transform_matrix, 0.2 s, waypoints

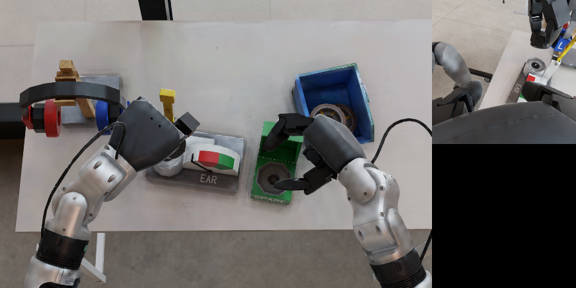R 315 -92 171, -18 84 -50, 96 26 8, 45, tips -27 58 130, -28 113 127, -56 47 56. L 358 63 158, 30 -18 -94, 46 -83 31, 42, tips 12 52 126, 11 102 132, 44 34 51. Camera 39 1 1029, 34 -1 -94, -3 -100 0
right matrix: -0.193 0.964 -0.185 0.315 0.472 0.256 0.844 -0.092 0.860 0.076 -0.504 0.171; gripper: 0.045; thumb: -0.027 0.058 0.130; index: -0.028 0.113 0.127; middle: -0.056 0.047 0.056
left matrix: 0.836 0.458 0.303 0.358 0.523 -0.833 -0.183 0.063 0.168 0.312 -0.935 0.158; gripper: 0.042; thumb: 0.012 0.052 0.126; index: 0.011 0.102 0.132; middle: 0.044 0.034 0.051

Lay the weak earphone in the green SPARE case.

right matrix: -0.058 0.967 -0.247 0.326 0.459 0.246 0.854 -0.068 0.886 -0.064 -0.459 0.168; gripper: 0.057; thumb: -0.027 0.057 0.130
left matrix: 0.826 0.446 0.345 0.360 0.550 -0.775 -0.312 0.060 0.128 0.447 -0.885 0.169; gripper: 0.024
